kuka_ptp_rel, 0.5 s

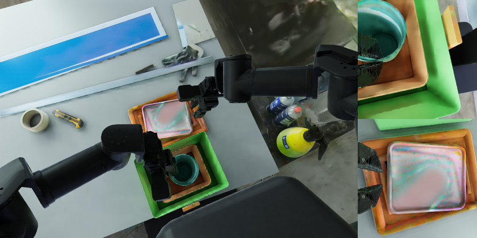R joints -65 -36 100 -85 -35 38 28, 430 -127 78, 4 29 -96, 99 -15 0, 24. L joints -60 35 -101 -100 -31 -27 -63, 219 46 117, -27 -10 -96, 12 98 -14, 5. Camera 167 31 986, 26 -9 -96, -33 -94 0

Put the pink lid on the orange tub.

R: GRIP(24.5)
L: PTP_REL {A1 0.94, A2 -1.39, A3 -0.58, A4 2.74, A5 -1.42, A6 -0.53, A7 1.72}
L: GRIP(0.0)
